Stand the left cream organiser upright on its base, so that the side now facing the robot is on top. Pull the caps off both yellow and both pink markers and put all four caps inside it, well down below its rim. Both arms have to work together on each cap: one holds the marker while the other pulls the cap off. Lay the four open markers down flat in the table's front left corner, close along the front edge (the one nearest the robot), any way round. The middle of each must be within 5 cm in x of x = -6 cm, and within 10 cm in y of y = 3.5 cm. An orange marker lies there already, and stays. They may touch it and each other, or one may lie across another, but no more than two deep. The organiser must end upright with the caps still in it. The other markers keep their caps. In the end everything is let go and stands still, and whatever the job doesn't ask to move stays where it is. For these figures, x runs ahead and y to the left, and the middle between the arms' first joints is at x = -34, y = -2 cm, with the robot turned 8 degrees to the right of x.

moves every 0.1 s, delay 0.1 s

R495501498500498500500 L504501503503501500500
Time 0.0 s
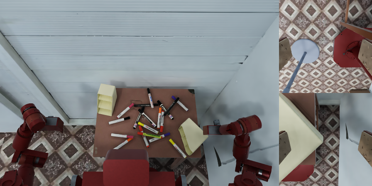C564 R597787332500597525600500500074e622776286 L391786332503600499600497499074e362768296

R490500498501495500500 L507501507507501500500
R489500497501495500494 L508502508507501500500e489496496
R488500497500495500494e506496502 L508502508507501501500e487495496
R488500497500495500495e509495503 L508502508508500501493
R490500498501494499500 L508502508508500500493
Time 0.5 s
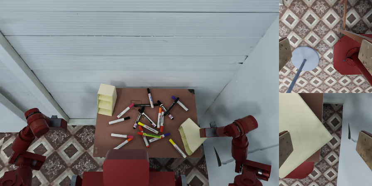C564 R591788329498597524600501507067e623776286 L397788336503599512600497496070e360768295

R489501497501495500500 L508502507507501500500
R488500497501495500500 L508502507507501500500
R488500498501494500495e505495504 L508502508507501500495
R488501497501494500495e508494504 L508502508507501500495
R490500497501495499495 L508501508508501500500
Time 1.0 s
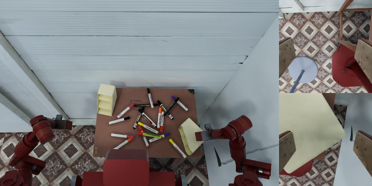C564 R585789327495597524599501517062e623776286 L402789340505597525600497494065e360770292

R489500497501495500500 L508502508508501501500
R489500498501495500500 L508502507507501501495
R489501497500495500500e503495506 L508502507507501500495
R488500497500494500494e505494506 L507502508507501500495e506509491
R489500498501494499494 L508502508507501500500e508510490
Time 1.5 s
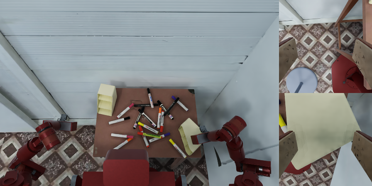C564 R580790324493597523597501525055e623775287 L407791344505592538600499491058e362773288

R488500498501495500495 L509502508507500499500
R488501497501495500500 L508502508508501500500
R488501497501494500500e502496506 L508502507508501500495e518517484
R489500497501494500500e503494507 L509502507507500499495
R490500498501495500494 L509502507507500499500
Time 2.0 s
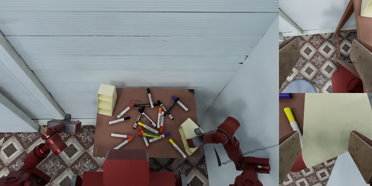C564 R574791322491597523594501534050e622775289 L413792348507586550599498490054e367780281

R488500497501495500494 L508502508507501500500
R488500497501495500495 L508502508507501500495
R488501497501495500500 L508502508508501500495
R488501497500494499500e498497507 L508502507507501500495
R488500497500494499500e496497507 L508502507507500500500
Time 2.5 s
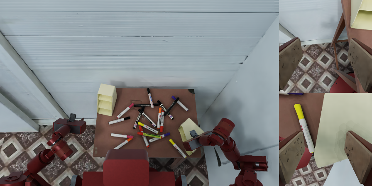C564 R568792320489597522591501542042e620775290 L419793352510578561599499486048e369783274

R488500497501495500495 L508502508508501499500e506508484
R488501497501495500495 L508503508507501499500e507508482
R489501497501495500495 L509503507506500499495
R488500497501495500500 L509502507507501500495
R488500496501494500500 L508502507508501500500
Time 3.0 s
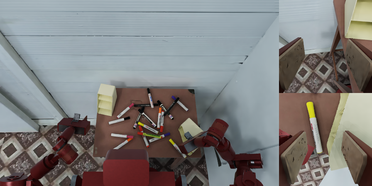C564 R562793318487597521587501550035e615777291 L424794356512569571599499485043e371786267

R488501496502494500500 L507502508507501499500
R488501497502495500494 L507502508507501499495e505505485
R488500496502495501494 L508502508507500500495e507505484
R489502496502495500495 L508502507507500499500
R489503497502495499500 L509502507507501499500
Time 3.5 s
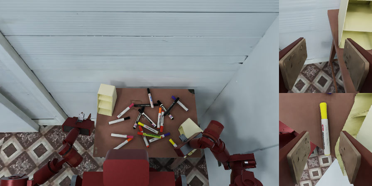C564 R556794315485597519582501558028e609779291 L430795360514558580599499483039e372787260

R494501499502497500500 L503502504504500500500
R496503499501498500500 L503501505504500500494
R495505499501497499500e504497503 L505501506505501500494
R495504500501497499500e506496505 L504501505505501500500
R498505502501498498500 L503501505504500499500e505502491
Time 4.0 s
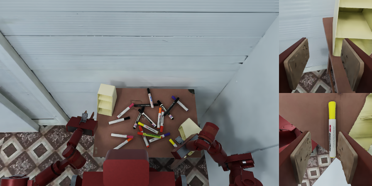C564 R553797314485597519579500562027e608780290 L433796362516551585598499481034e373788257

R499506502 L504501505504500499500e506503492
R500505502501499499500 L505501504504500500500
R500503503 L502500504503500500500
R500503502501499498500 L501500504503500500495
R500503502e504496505 L502500504503500500495
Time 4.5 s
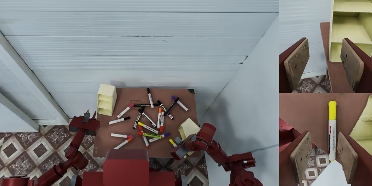C564 R553800314487597519578498563027e610780290 L435797364517545588598500481031e374789254

R501503503e506496504 L502501504503500500500
R501503503500500499500 L502500503503500500500
R500503503 L501500503503500500500
R500501503 L500500503
R500501502501499499500 L500500503501500500500
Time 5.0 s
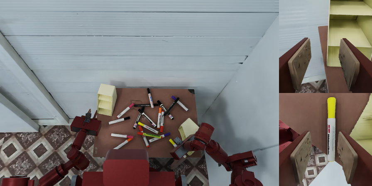C564 R553801314489598518578497562027e611779290 L437797365518541589598500480030e375789252

R500501502 L501500503502500500500
R500501503 L500500502
R500501502 L500500502502500500500
R501501502 L500499503
R500501502501499499500 L500500503
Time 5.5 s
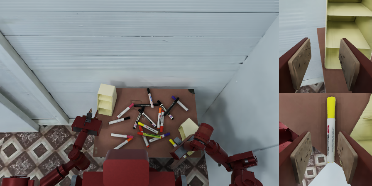C564 R553803315489598519578497563027e612780289 L439798366518539590598500480030e375789252

R500501502 L500500502502500500500
R500501503 L500499502
R500501503501500499500 L500499502
R500501502 L500500503501500500500
L500500503502500499500
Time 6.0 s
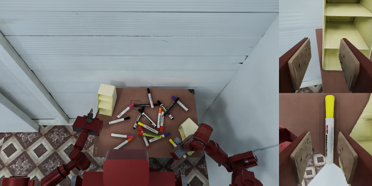C564 R554804315491598519578495563027e612780289 L440798366519537591598500479030e376789251

R500500502 L500499502
R500501502500499499500 L500500502502500500500
R500501502 L499500502
R500499502 L498500502
R500498502 L498499502
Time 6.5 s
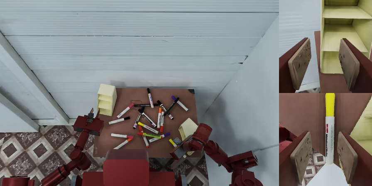C564 R554805315491598518578495563027e612780289 L440798367520534592598500479030e376789251

R499499502 L498499501
R499499502 L498499501
L498499501
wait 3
L499500506
L498501511500502500500
R501505500501501495500 L498501513
R501511500501501490500 L498500512500501501500
R500512500501501488500 L500501512
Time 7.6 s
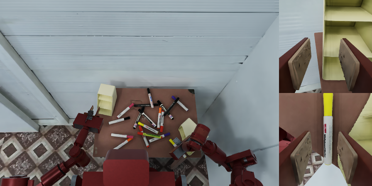C564 R554807315499598519577488563027e610780290 L440798372521534591597500477030e375789255

R500512500501501488500 L500502513
R501512500501501489500 L501503513
R502511501501501491500 L503503511
R502512502501501493500 L503503511
R502512502501501494500 L503504512
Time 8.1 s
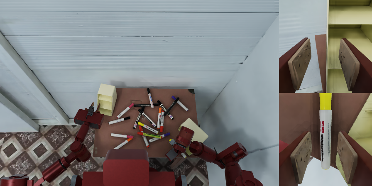C564 R555814315518596521575473561027e603780294 L440800378521535591597501477030e376788260

R503511502500500495500 L503504511
R503512502500500495500 L503503512
R503510502500501497500 L503503512
R502508502 L503504512
R501505502 L502503507
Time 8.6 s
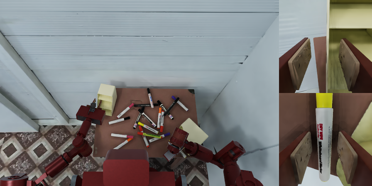C564 R556819317524595521573468560026e602780294 L442803385521535591597501477030e378788265

R501503501 L501500503
R501502500500500500473 L500500501500501500471
R500501500500500500473 L500500501500501500471
R500500500500500500486 L500500500500500500495
R500500500500500500486
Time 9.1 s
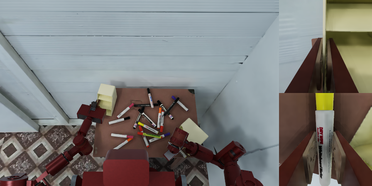C564 R556820317524595521573468560015e603780293 L442803385522534591597500476002e379788266

R500500500500500500486
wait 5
R499496499 L500496500
R499492499 L500492500
R496482497500499506490 L500484500
R493473496500498513490e505501496 L500478501
R494470495500498515490 L500476501
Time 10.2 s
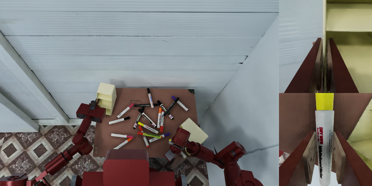C564 R555813316515597521575475561015e603780294 L442797385522535591597500476002e378787268

R494470495499498514490 L500476500
R496484498499499507490 L500487500
R499496499 L500496501
hold
hold
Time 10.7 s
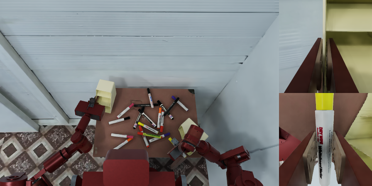C564 R553805315503598521576485563015e605780293 L442791386522534591597500476002e375785273

hold
L502498497496507501498
L505497494492515502499
L504496494491517503499
L503494495492516503499
L502495496493516504499
L503495495493516505499
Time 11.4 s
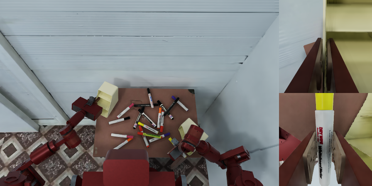C564 R553805315503598521576485563015e605780293 L445790382545549574586500448002e360774284

Re504497504 L503494495493516505499
Re505496504 L503493496493516505499
L503494496493516506499
L503493497494516506499
L503494497494516506499
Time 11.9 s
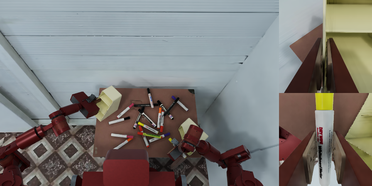C564 R553805314503598520577485563015e605779294 L447787379559564550565501424002e350755299

L504495496494516506499
L504495496495516507499
L503495497496516507499
L504496497496516507499
L505496497496516508499
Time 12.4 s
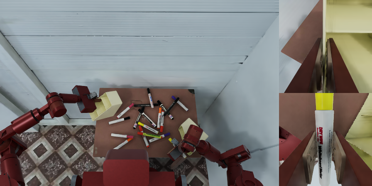C564 R553805314503598520577485563015e605779294 L448786377560575526538501407002e352741311

L505497497496516508499
L505497498497516508499
R497500502500499500490 L505497499498516509499
R494500503500498501490 L504498499499516509499
R491500505500497501490 L505498499499517509498
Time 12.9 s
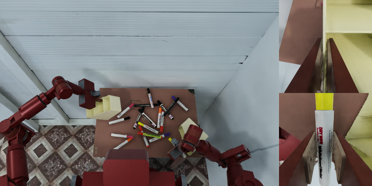C564 R552805315502598520576485563015e605779295 L450785376551586505507501400002e364732321

R490500506500497500490e495496508 L504500499499517509498
R489500506499497500490 L504500500500516509498
R489500506499497501490 L504500501501516508498
R488499506500497501490 L504501501502516508498
R489500505500497500490 L504501501502516509498
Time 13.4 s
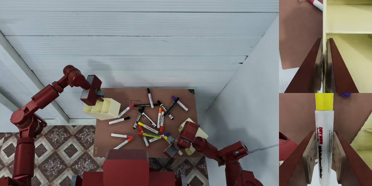C564 R546805318500598519572486568015e602777298 L452786376536593491476500403002e380725328

R489500505500496500490 L504501503503517509498
R488500506499496501490 L505502503504517508499
R488500506499497501490 L504503503504516508499
R489499506500497501490e488502499 L503503504504516508498
R489499506500497500490e488503498 L504503505504516508499
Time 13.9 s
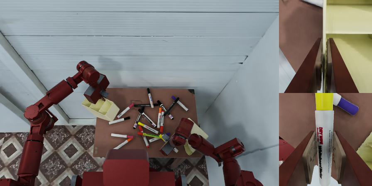C564 R540805321498598519567487573015e598776300 L453787378517598490446501416002e395720331

R488500505499497500490 L504504506505517508498
R489500506499497501490 L505504505506517507498
R489500506499497501490 L504505506506516506498
R489500505500497500490 L504505507506516506498
R488499506500497500490e487502499 L504505507507516506498
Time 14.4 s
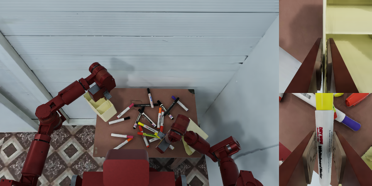C564 R534805324496598517564489576015e593776301 L455790381502600497423500437002e405719331

R488500506499496501490e487503497 L504506507508516505498
R488500505499497501490 L503507508508517505498
R489500505500497500490 L503507508508517504498
R488500506500497500490 L504507508508517504498
R488500506499497501490 L503507509508516504498
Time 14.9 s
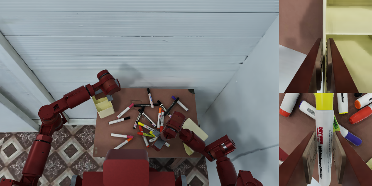C564 R528805327495599516559490580015e588776301 L457793386495599514406500465002e406720330

R488499506499496501490e487502497 L503507509509516503498
R489500506500496500490e486503496 L503508509509517502499
R489500505499497500490 L503509509508516501498
R489500505499497501490 L503509508508514501498
R488500506500497501490 L503510507507514501498
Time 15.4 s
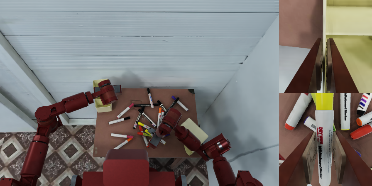C564 R523806331493599514554492584015e582775302 L460797390498595531400500494002e401724330

R488500505500497500490 L501511504504508500498
R488499506499497500490e485501497 L500511502
R489499506499497501490e485502495 L500509500e500500500
R488500505499497501490 L500506500e500499500
R489500505500497500490 L500503500500501500520
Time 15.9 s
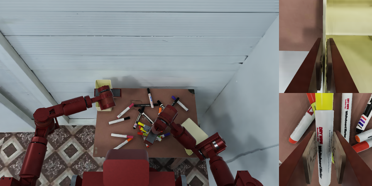C564 R517806333491599512549494587015e577774302 L460802391500594534400500501002e399726330

R489500506500497500490 L500501500500501500520
R488500506499496500490 L500500500500500500507
R488499505499496501490e486499497
R486493507502496506490e491504493 L500490496
R484488507503497510490 L500480492
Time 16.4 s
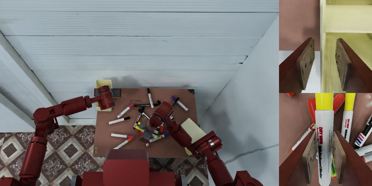C564 R510805337487598512543494590015e573773303 L460801391501594534400500502022e398725330

R484486508504496511490 L499476492
R484486508504495512490 L499476492
R484487508503496512490 L500476493
R484487509503496512490 L500475492
R492493505502497506490e498504494 L500486496
